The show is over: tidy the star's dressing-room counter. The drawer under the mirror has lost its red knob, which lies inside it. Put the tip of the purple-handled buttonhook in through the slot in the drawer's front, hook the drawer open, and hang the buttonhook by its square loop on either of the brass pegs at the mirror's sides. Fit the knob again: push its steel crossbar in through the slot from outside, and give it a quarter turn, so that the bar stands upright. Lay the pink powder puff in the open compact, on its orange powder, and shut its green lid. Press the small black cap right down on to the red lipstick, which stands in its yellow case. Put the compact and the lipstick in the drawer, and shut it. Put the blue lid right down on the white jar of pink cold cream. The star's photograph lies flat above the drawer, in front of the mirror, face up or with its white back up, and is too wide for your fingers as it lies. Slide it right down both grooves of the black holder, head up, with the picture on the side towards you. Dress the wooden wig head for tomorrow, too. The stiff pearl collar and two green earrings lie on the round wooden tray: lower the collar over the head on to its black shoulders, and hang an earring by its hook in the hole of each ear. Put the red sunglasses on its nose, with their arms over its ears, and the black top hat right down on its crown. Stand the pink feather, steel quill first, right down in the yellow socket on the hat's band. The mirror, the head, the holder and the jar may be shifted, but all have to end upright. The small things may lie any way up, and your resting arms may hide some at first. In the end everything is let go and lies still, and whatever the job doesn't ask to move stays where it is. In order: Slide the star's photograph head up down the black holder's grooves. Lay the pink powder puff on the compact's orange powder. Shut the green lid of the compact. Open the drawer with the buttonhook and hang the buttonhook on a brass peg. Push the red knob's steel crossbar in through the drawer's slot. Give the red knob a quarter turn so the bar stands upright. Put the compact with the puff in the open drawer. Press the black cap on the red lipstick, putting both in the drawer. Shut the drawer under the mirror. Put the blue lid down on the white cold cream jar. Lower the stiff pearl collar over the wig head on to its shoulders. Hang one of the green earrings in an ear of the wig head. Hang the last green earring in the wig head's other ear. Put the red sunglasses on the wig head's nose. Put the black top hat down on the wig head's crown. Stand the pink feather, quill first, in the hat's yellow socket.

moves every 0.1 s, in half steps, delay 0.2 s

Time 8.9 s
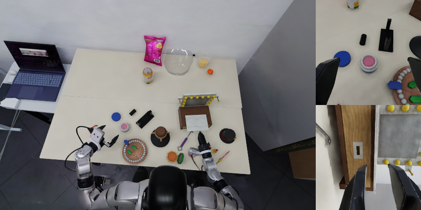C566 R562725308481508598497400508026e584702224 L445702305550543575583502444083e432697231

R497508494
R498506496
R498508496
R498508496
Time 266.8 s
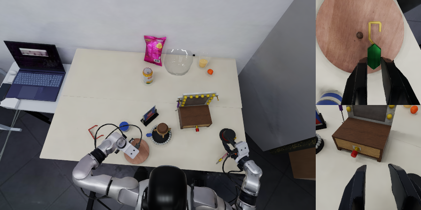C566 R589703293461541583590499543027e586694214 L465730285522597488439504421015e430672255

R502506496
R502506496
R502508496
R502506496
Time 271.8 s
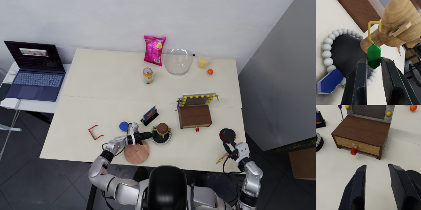C566 R589703292462542582590499543027e586693213 L495726307593521531536429439015e436698256

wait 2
L504492498
L508486495
L507484493
L505486493
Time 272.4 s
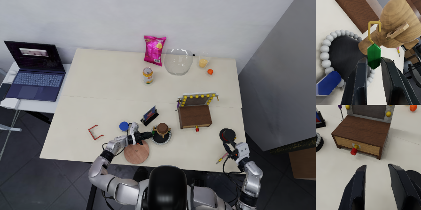C566 R589703292462542582590499543027e586693213 L495725307593520531536429439015e436698256

L502492496
L500496498
hold
hold
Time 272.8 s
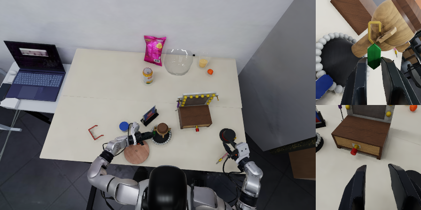C566 R589703292462542582590499543027e586693213 L496723306593520530535429439015e435697255

hold
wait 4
L500502496
L499502492
L499502490
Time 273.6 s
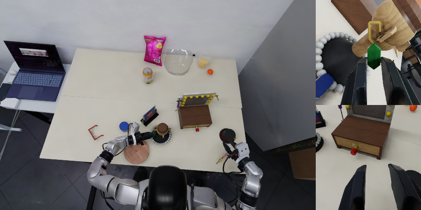C566 R589703292462542582590499543027e586693213 L496723306593521530536429439015e435697255

L501498492
L501498492
L501500492504500498490
L499504494508502499490
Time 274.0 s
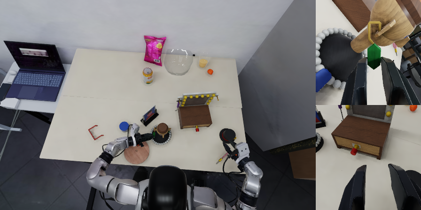C566 R589703292462542582590499543027e586693213 L496723304593521530536429439015e434697254

L498508496510504501490
L500510498518508500490
L500512498522508498490
L498514502532512497490
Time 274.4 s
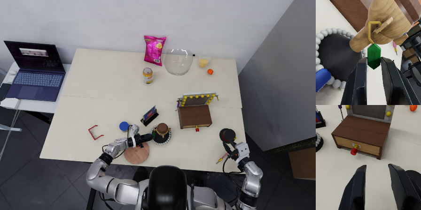C566 R589703292462542582590499543027e586693213 L496724304593519530535431436015e434697253

L499514506540514496490
L499516508544514496490
L499514508544514498490
L499514506544514498490
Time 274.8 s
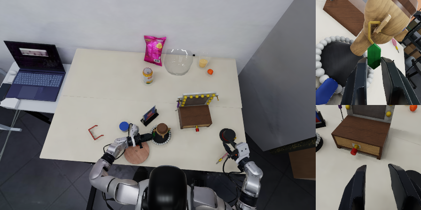C566 R589703292462542582590499543027e586693213 L496725304596510528528443423015e437701254

L498516504544514498490
L500514500530510499490
L500510498514506503490
L501508494502504504490
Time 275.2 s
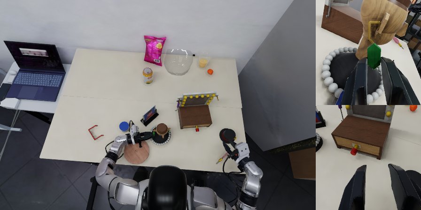C566 R589703292462542582590499543027e586693213 L495726306597500523522463410015e441706256

L503508494
L503508494
L503508494
L503508494
L503508494
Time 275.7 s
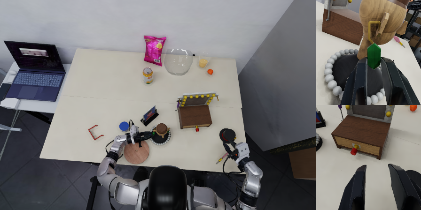C566 R589703292462542582590499543027e586693213 L495726306597499522521467408015e442706256

L502506496
L502506496
L502506496
L502506496
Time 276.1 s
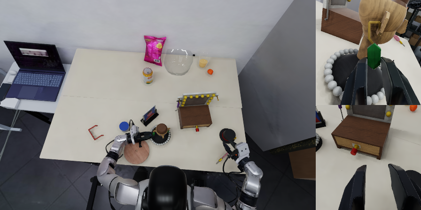C566 R589703292462542582590499543027e586693213 L495727306598500522520468408015e442706256

L502504498
L500504498
L500504498
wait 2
L500500496490492505490
L497496494481486508490
L497492492473482508490
L497490492470482507490
L497488494470480505490
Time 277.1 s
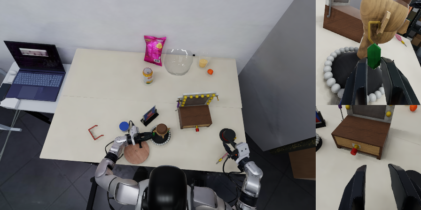C566 R589703292462542582590499543027e586693213 L495726305597504526526464410015e440705254

L498486496470480503490
L500484498466480499490
L502482500459482494490
L504480502457482492490
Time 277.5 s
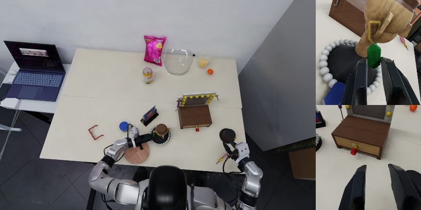C566 R589703292462542582590499543027e586693213 L495726304593514534536450421015e435701251

L504478502457482490490
L503482506473486492490
L499484508488490495490
L499486510498494496490
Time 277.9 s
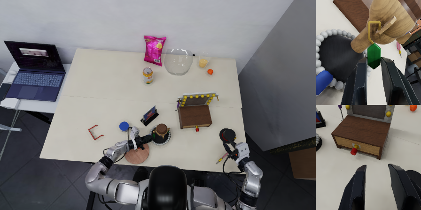C566 R589703292462542582590499543027e586693213 L496724302591520537540432439015e433698250

L497486510
L497488510
L497488510
L497488510
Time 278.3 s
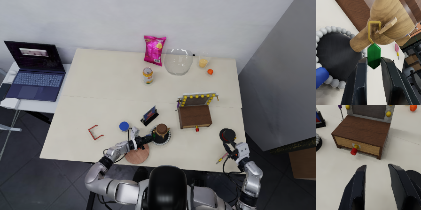C566 R589703292462542582590499543027e586693213 L496724302590521537540429443015e433697250

L497488510
L499488506
L500492504
L502492502
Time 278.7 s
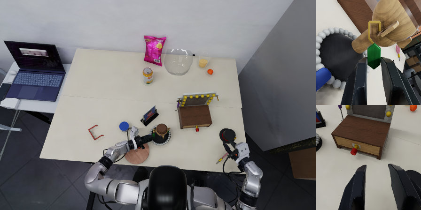C566 R589703292462542582590499543027e586693213 L496724303590521539541428444015e433697250

L502496500
hold
hold
hold
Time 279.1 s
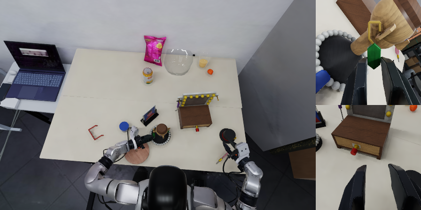C566 R589703292462542582590499543027e586693213 L496723303590520539541429443015e433697250

hold
L500500498
L501500494502498500490
L501502492
L501504490
L501506492
L501506490
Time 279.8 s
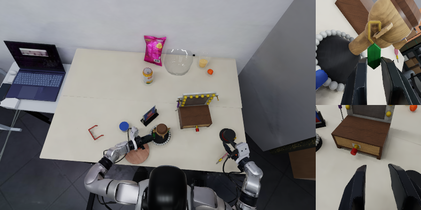C566 R589703292462542582590499543027e586693213 L496723302590519540541429443015e433697249

L499506492
L499506494
L500504496
L500504496
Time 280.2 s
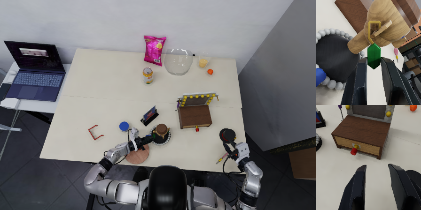C566 R589703292462542582590499543027e586693213 L496723302589519541541428443015e433697248

L500504496
L500504496
L500504498
hold
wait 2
